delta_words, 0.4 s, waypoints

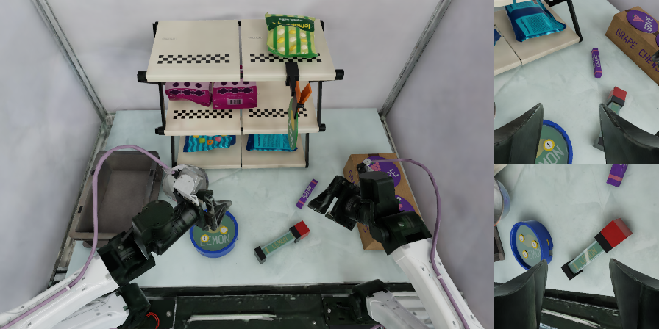R 208 730 359, -36 68 64, 79 58 -18, 63. L -65 658 348, 61 17 78, 79 -21 -58, 54. Camera 925, 1 83 56, 100 -1 0

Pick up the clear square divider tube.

R left 35 down 18 away 50 tipnear 25 tipleft 11 open 1 L right 84 down 137 near 32 tipnear 10 cw 16 tipleft 23 close 1
